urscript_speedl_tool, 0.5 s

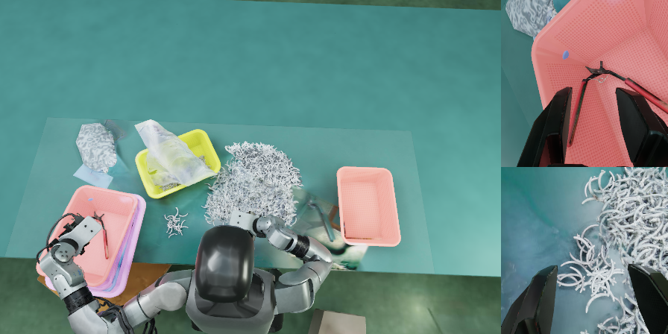R -26 1052 204, -60 78 15, 23 0 97, 51. L -467 932 178, -5 77 64, 65 51 -56, 34. Camera 1113, 1 93 37, 100 -1 0

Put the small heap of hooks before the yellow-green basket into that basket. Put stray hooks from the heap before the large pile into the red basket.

speedl(in_tool([0.001, -0.001, 0.001, 0.00, 0.00, -0.01]), a=5) # right
rq_move(91) # right
speedl(in_tool([0.202, 0.136, 0.074, -0.14, 0.27, -0.49]), a=5) # left
rq_move(145) # left
